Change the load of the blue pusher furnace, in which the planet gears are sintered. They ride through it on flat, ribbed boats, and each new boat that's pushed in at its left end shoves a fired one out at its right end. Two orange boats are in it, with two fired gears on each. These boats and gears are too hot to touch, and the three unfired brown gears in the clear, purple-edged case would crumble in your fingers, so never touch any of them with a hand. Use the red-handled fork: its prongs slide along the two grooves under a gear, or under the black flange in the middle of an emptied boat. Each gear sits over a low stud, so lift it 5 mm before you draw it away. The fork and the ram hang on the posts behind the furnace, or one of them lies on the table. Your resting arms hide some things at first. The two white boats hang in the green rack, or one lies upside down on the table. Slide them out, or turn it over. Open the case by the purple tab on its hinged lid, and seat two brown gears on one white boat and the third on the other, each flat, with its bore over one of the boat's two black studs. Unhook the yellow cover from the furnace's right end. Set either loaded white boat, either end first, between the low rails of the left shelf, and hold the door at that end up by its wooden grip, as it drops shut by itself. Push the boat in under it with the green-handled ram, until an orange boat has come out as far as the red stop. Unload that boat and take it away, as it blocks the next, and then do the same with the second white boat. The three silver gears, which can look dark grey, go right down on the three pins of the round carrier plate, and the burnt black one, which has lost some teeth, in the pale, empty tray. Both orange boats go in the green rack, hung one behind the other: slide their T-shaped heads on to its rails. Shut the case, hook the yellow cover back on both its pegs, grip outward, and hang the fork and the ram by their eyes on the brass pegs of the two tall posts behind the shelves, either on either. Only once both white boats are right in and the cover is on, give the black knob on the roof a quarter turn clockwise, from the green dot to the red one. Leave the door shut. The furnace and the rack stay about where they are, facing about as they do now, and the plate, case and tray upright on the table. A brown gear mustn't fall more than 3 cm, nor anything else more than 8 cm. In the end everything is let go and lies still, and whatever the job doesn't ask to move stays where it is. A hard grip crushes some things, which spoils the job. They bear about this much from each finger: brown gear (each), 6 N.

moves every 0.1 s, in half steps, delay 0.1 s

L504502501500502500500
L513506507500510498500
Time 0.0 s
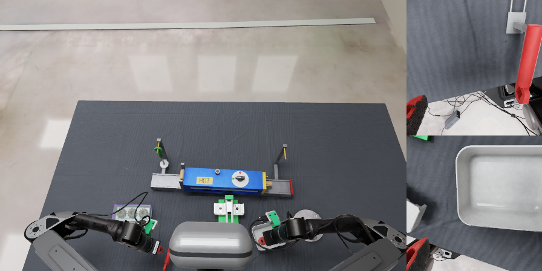C561 R562787288484599504595514526090 L444782279509599494596489473090

L528510513501522494500
L545516517504532491500
L561522518505540487500
L576524516504548484500
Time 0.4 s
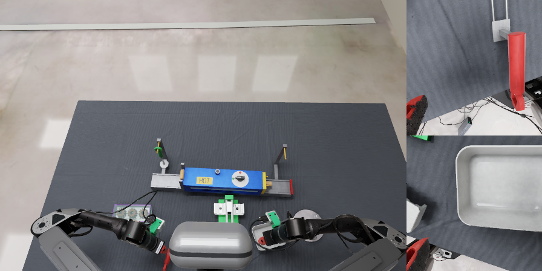C561 R562787288484599504595514526090 L452784283514599495586486451090

L589526512506554483500
L600526511508560481500
L610526503509564479500
L618524496510562476500
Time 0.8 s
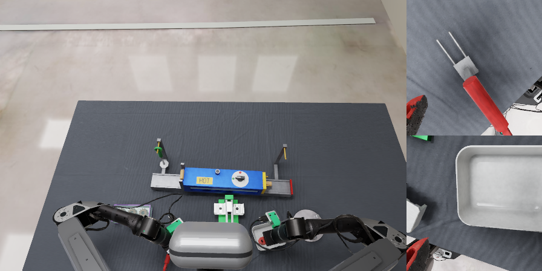C561 R562787288484599504595514526090 L467788286523597495560482422090

L622522489512562476500
L621520483514562476500
L620514476514558476500
L615510473512552476500
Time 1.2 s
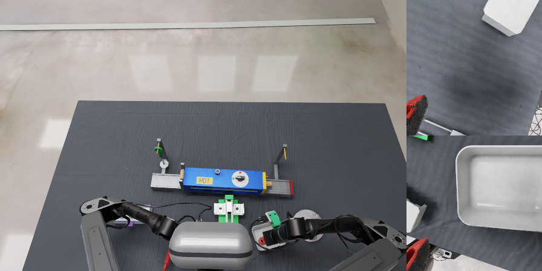C561 R562787288484599504595514526090 L492792285537593492510487401090

L605504471511548478500
L591502472511540480500
L578500475510532484500
L558500479507522489500
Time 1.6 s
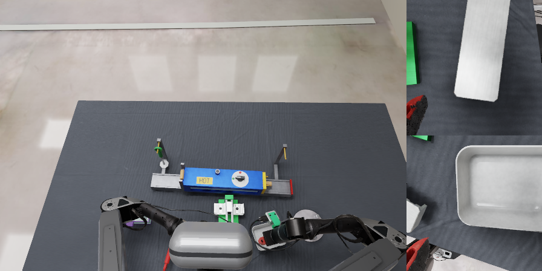C561 R562787288484599504595514526090 L508792281546588488481497402090

L536500486504512493500
L518502494
L507504497
L502504500
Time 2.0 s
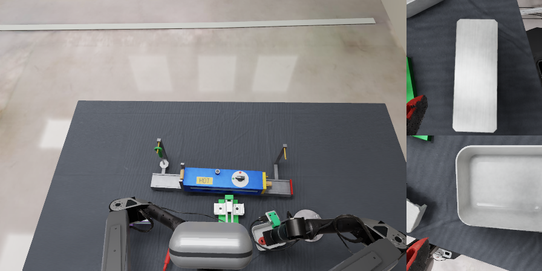C561 R562787288484599504595514526090 L514791279549586487472501404090

L502504500
L501504502
L501504502
hold
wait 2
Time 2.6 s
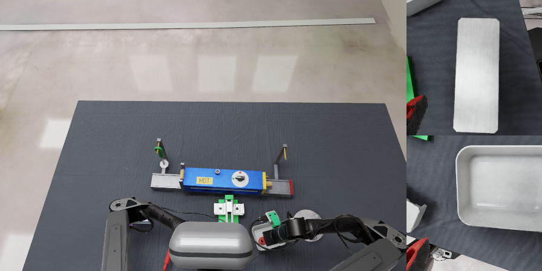C561 R562787288484599504595514526090 L514792279549586487473501404090

hold
L504512501500500500480
L510522502500500500480
L508522500500500502489
L511520498
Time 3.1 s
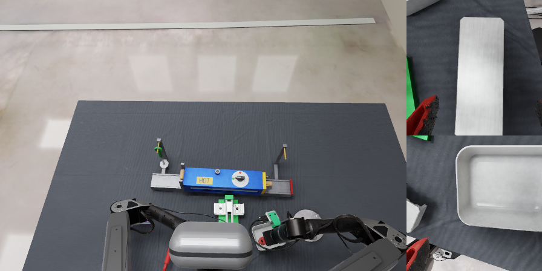C561 R562787288484599504595514526090 L515794279549586487473501404071

L515522499
L510520500
L510522500498500500500
L512524503
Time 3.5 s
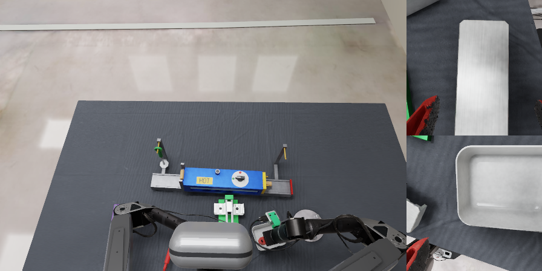C561 R562787288484599504595514526090 L518798279549586487473501404070

L510520500
L509518496
L511520496
L512524494
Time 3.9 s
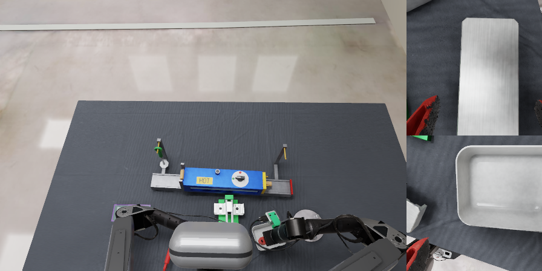C561 R562787288484599504595514526090 L520803280549586487473500404070

L512522494
L507514496
L505506497
L502504499
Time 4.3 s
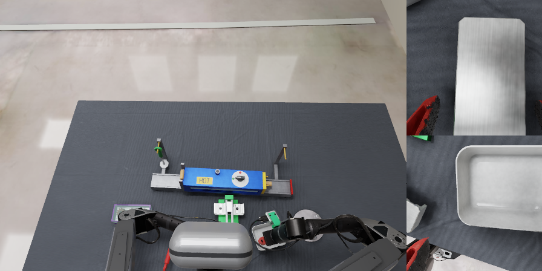C561 R562787288484599504595514526090 L521806279549586487473500404070

L502504499
L502506499
hold
hold
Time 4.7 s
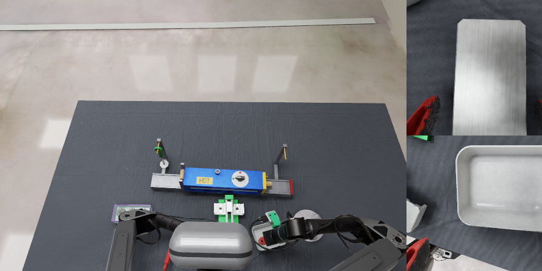C561 R562787288484599504595514526090 L522806279549586486473500404070

L500500502502500500460
L500500502502500500460
L500500500500502500460
L500500500500502500460
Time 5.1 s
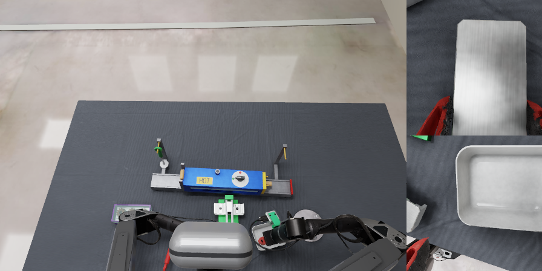C561 R562787288484599504595514526090 L522806279549586487473501404050

L500500502500500500460
L500500502500500500460
L498488501
L498476501
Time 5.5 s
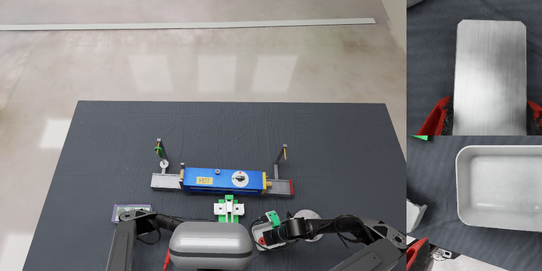C561 R562787288484599504595514526090 L522806279549586486473500404050

L500476502
L503470503
L504466499
L504460499
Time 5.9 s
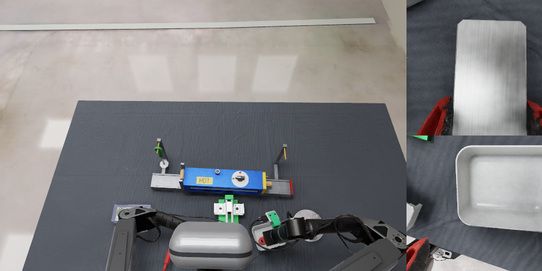C561 R562787288484599504595514526090 L521804279548587487474499403050

L506460499
L506472499
L504484499
L502490499
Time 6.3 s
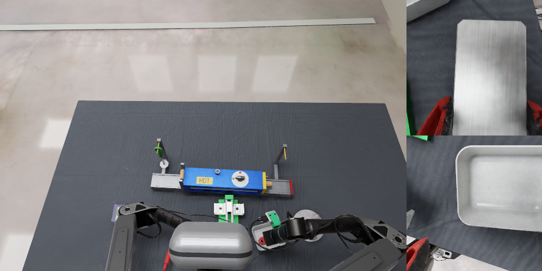C561 R562787288484599504595514526090 L521799280548587487474500404050

L502492499
L502492499
L502492499
L502492499
L502496499
L502498499
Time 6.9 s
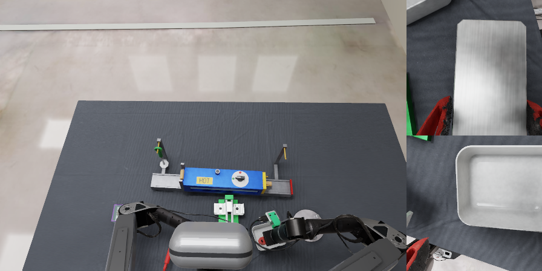C561 R562787288484599504595514526090 L521798280548587487473501404050

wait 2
L502498499
L505498495499502496490
L508496492496504491490
L509494490493506486490
L506494491491508484490
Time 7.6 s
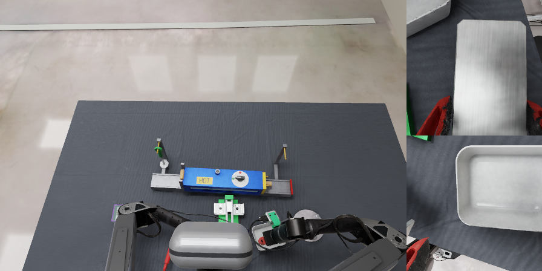C561 R562787288484599504595514526090 L524796278554583483469501405050

L506492491492506480490
L507490496491506475490
L508486494491506469490
L508480500491504467490
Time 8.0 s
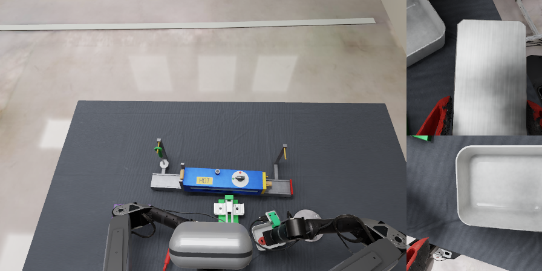C561 R562787288484599504595514526090 L527792276565572476463503407050

L505474505494502466490
L501468513496500462490
L498462518497496458490
L492460525497492458490
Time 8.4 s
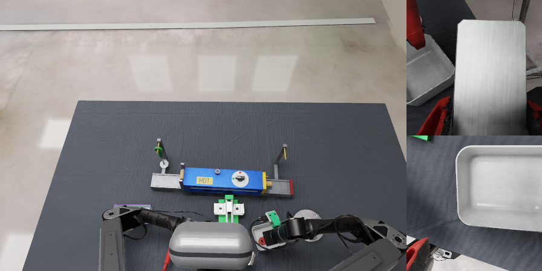C561 R562787288484599504595514526090 L529784276582550472461512408050

L486456534502490457490
L480452543504486458490
L472450549506482458490
L465450554509480459490
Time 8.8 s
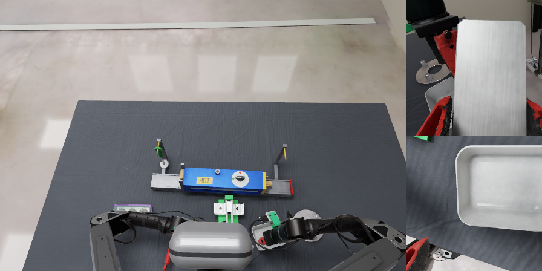C561 R562787288484599504595514526090 L527770284596517480475529407050

L458452558509476461490
L451456561510474465490
L445458559512472468490
L443460559513472470490
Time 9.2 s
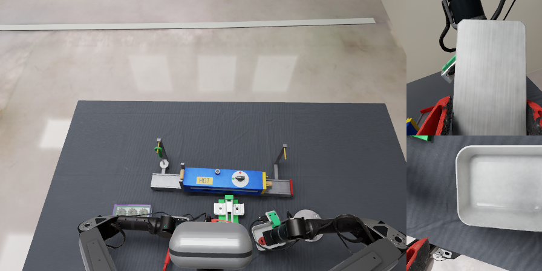C561 R562787288484599504595514526090 L519758294599490496500541409050

L442466556512472474490
L441470552512472476490
L443476544511474480490
L450482538507476485490
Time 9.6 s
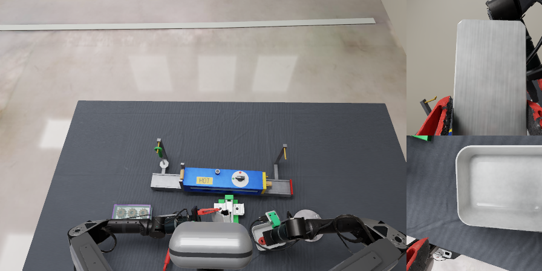C561 R562787288484599504595514526090 L509750304595471511524548416050

L458486531507480489490
L466490521504486491490
L479496512503492495490
L488502506
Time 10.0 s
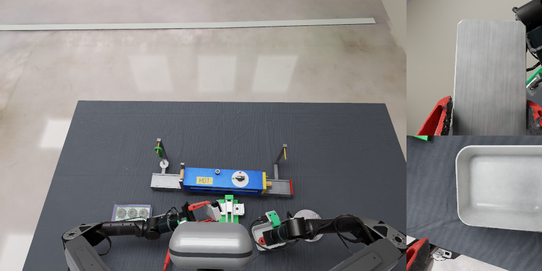C561 R562787288484599504595514526090 L503747308592465519536548420050

L495504503
L495504503
L495502503
L495502503
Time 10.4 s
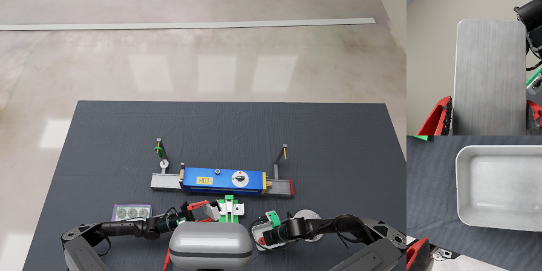C561 R562787288484599504595514526090 L503747309591465519536549420050

hold
hold
hold
R494498501497504503500
R478494499490512510500
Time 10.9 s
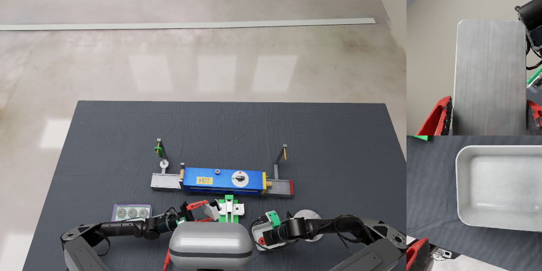C561 R562787288484599503595515526090 L502747309591465520536549421050

R454486502479522520500
R432470511470534530500
R413454521465544537500
R404434535460550542500
